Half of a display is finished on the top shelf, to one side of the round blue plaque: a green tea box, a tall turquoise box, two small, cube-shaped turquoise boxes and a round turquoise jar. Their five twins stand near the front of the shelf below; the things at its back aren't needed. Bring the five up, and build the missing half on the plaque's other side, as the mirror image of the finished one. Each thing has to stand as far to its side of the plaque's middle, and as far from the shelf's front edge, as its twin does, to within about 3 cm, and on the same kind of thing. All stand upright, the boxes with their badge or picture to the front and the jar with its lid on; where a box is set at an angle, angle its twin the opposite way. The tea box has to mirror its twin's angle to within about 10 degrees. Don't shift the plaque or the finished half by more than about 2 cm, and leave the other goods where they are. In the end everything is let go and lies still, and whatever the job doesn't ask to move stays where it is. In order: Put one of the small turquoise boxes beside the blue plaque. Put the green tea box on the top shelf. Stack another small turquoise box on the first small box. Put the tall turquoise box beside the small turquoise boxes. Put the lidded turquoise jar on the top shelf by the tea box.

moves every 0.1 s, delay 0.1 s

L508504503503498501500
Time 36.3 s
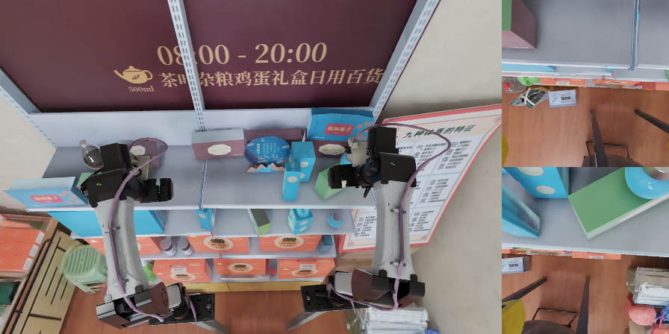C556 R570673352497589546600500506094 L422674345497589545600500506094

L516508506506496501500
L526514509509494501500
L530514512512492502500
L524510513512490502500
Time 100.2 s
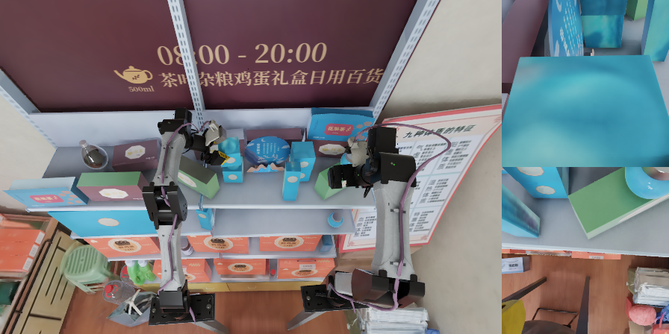C556 R571673352497589546600500506094 L476696400585552511510504401068

L502522500497502501490
L502518499
L502516499
L502509500
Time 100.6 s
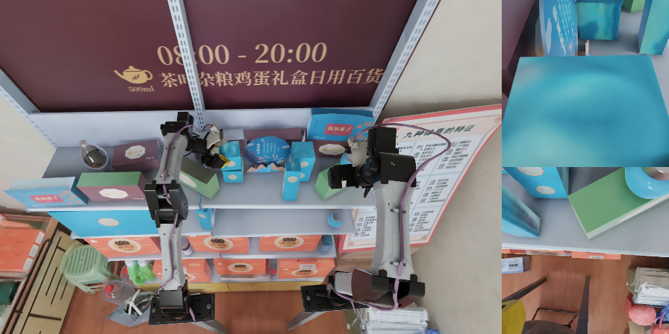C556 R571673352497589546600500506094 L476702399585552507509499400068

L502505501
L502505500
L502505499
L501505499
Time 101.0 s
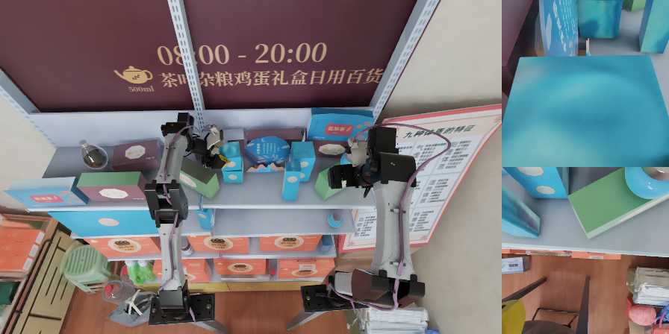C556 R571673352497589546600500506094 L476702400585552508509500400068

L501504499
L501504499
L501503499
L500503500
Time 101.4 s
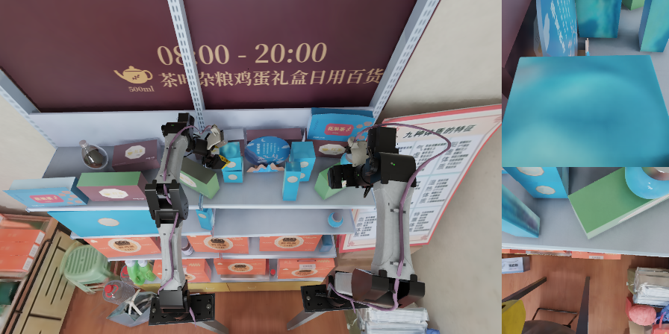C556 R571673352497589546600500506094 L476702400585552507508501400068

L500503500
L500503500
L499503501
L499503501
L500503501
L499503501
L499503501
hold
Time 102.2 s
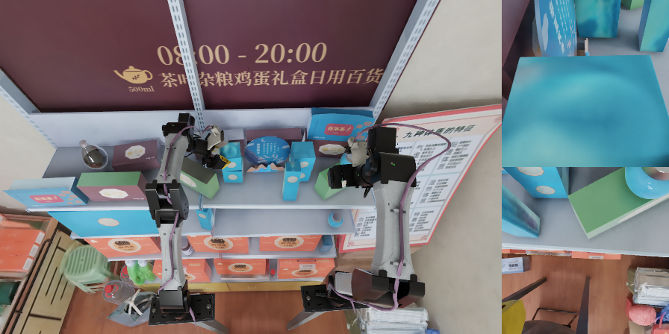C556 R571673352497589546600500506094 L477703399585552507508501400068

hold
hold
hold
hold
L500499500500500500527
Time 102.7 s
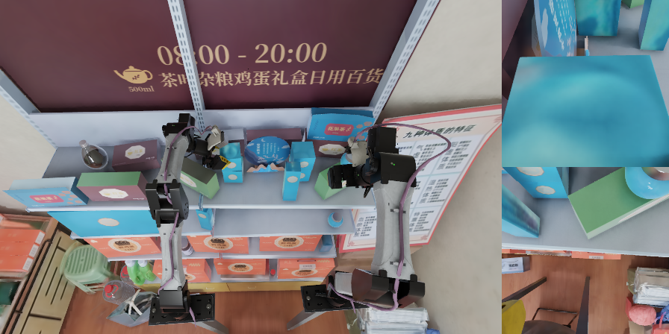C556 R571673352497589546600500506094 L477704400585553507508500400068

L500499500500500500527
L500499500500500500519
hold
hold
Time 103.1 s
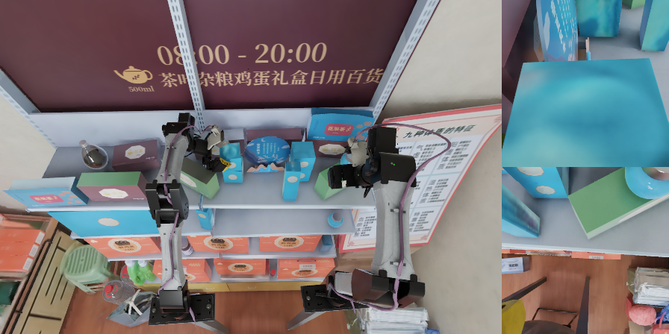C556 R571673352497589546600500506094 L477703400585553507508501400094

hold
L494494499499498500500
L489488498500497500500
L483481498500494500500
L479475498500493500500
L472468496500490500500
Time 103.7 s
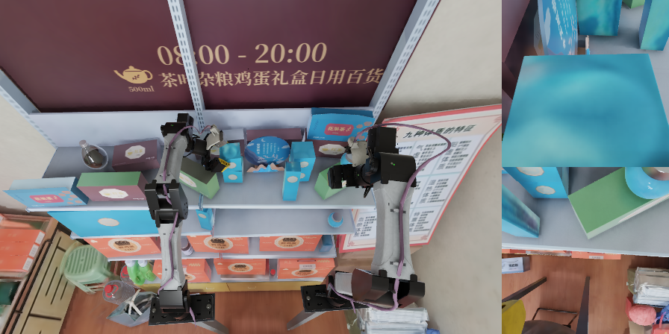C556 R571673352497589546600500506094 L475703400585553508510500400094

L470463494500489500500
L466459491503487500500
L464460490505486501500
L466469480505487501500
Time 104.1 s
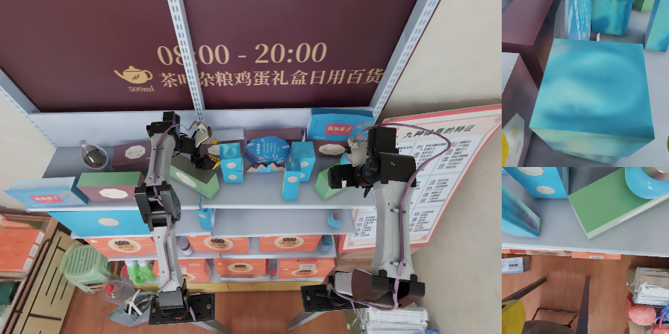C556 R571673352497589546600500506094 L465696398584552516520497402094

L468476475507489502500
L478484478506492502500
L481489477506493502500
L481495473505494501500
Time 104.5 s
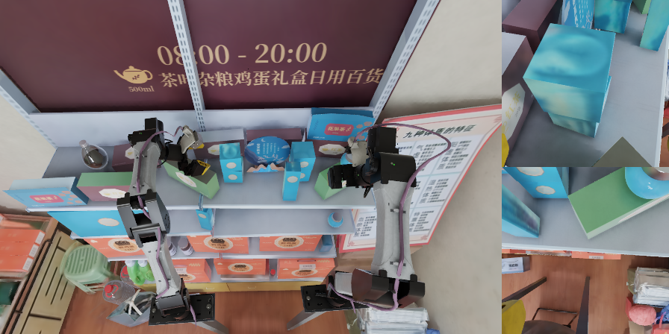C556 R571673352497589546600500506094 L456691390582552525530498405094

L479499465502493501500
L482494475504495501500
L484494475505495501500
L484498471506494502500
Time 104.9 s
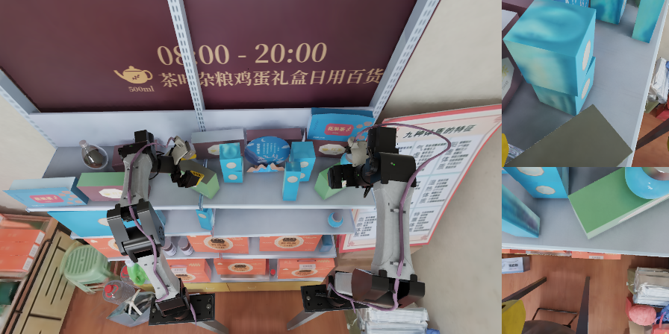C556 R571673352497589546600500506094 L451693380580552529537495407094

L482504462504493501500
L484498472505494502500
L485501476507495502500
L486509475507495502500
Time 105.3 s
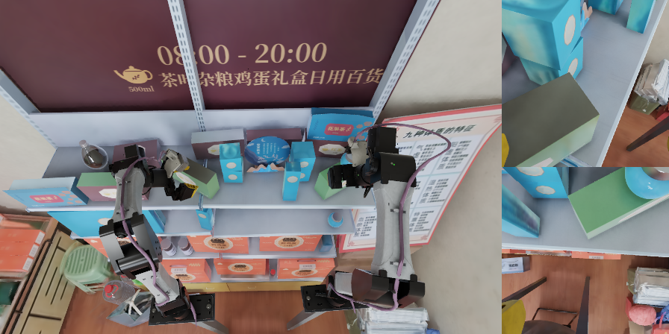C556 R571673352497589546600500506094 L446695370578553534543494410094

L484518467505493502500
L486510476505494502500
L488512480507495502500
L489518481507495503500
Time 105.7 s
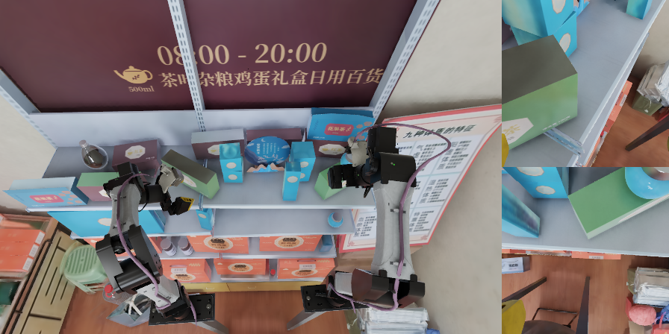C556 R571673352497589546600500506094 L442701361575553539550494413094

L488528474505494502500
L490518482506495502500
L491519486507495503500
L491523487507495503500
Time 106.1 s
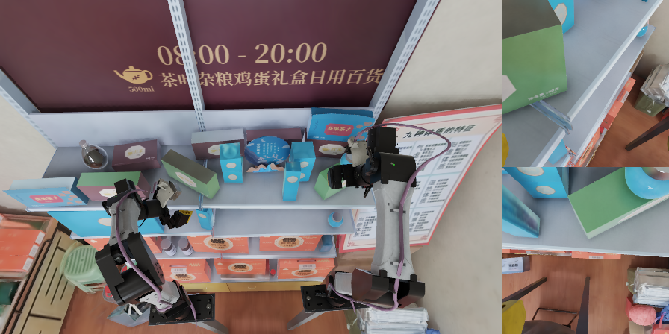C556 R571673352497589546600500506094 L439710354573553544555493417094

L490532483506494502500
L492523488506495502500
L493524492507496503500
L493526494508496504500
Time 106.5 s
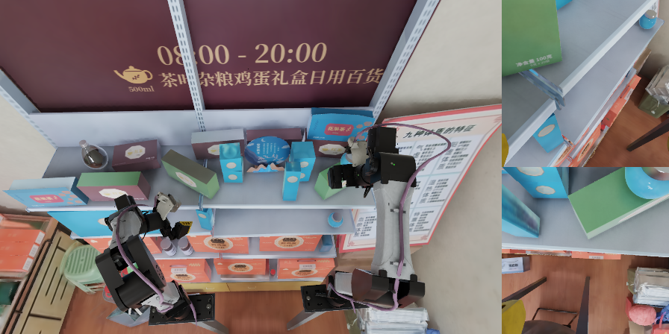C556 R571673352497589546600500506094 L437720348570553548560493420094

L492535492507494503500
L493526494506495502500
L493529499506495502500
L493533501506495502500
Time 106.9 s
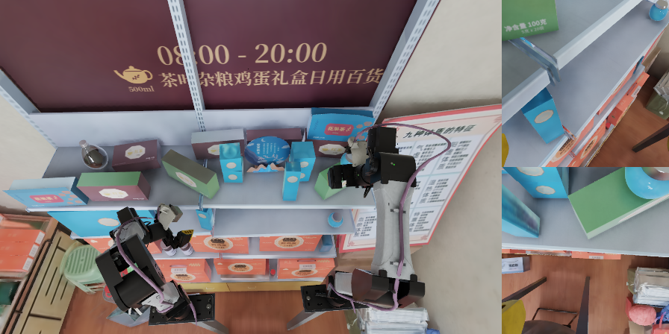C556 R571673352497589546600500506094 L435730345567553552564495423094

L494541499505493501500
L495530500504494501500
L494528506505494502500
L493530512506493503500
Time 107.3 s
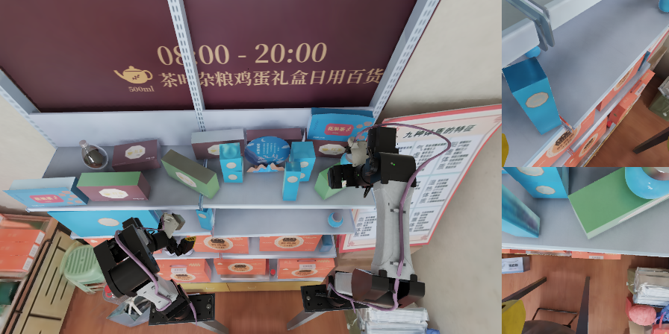C556 R571673352497589546600500506094 L435742343565553555567495426094

L494540510505492501500
L496530507504494501500
L494527514506494503500
L494527519508493504500
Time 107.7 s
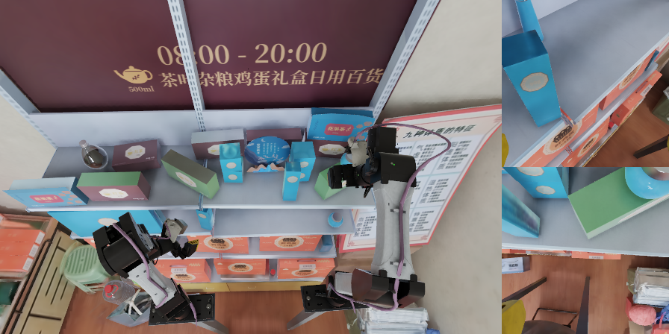C556 R571673352497589546600500506094 L434754344562552559572493430094

L497536518506492503500
L497527513505493503500
L494522521507493505500
L492522527509492505500
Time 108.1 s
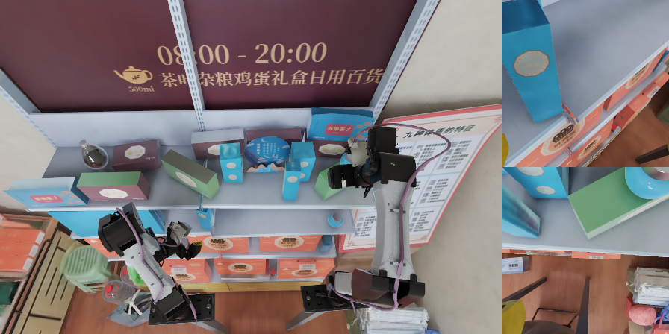C556 R571673352497589546600500506094 L435766346560551561575492434094

L495531527507492504500
L494521522506492504500
L493514526508492505500
L494510528508492505500
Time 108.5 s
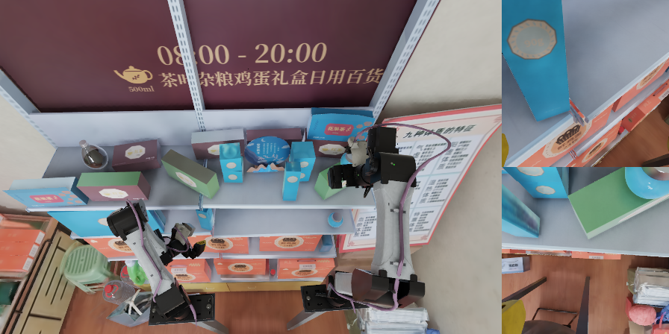C556 R571673352497589546600500506094 L436777351557551565578493437094

L496515526507493504500
L497513521505493502500
L495504516505493502500
L497500514504494502500
